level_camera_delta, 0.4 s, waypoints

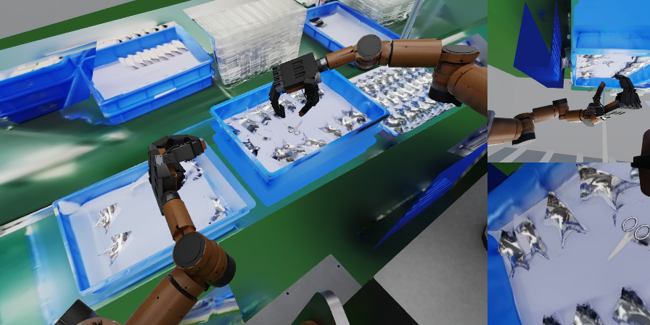R 177 742 814, 26 94 -22, 76 -34 -55, 57, tips -93 -72 150, -109 -131 154, -84 -149 151, -37 -90 42, -19 -109 35. L -121 621 544, 83 5 55, -42 71 57, 51, tips -97 74 149, -104 126 153, -80 144 150, -37 91 42, -18 109 34. Camera 986, 0 79 62, 100 0 0

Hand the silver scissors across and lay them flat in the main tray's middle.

R500495501501500500499t500500500i500499500m500500500r500500500l500500499 L500500500500500500499t500500500i500500500r500500500l500500500
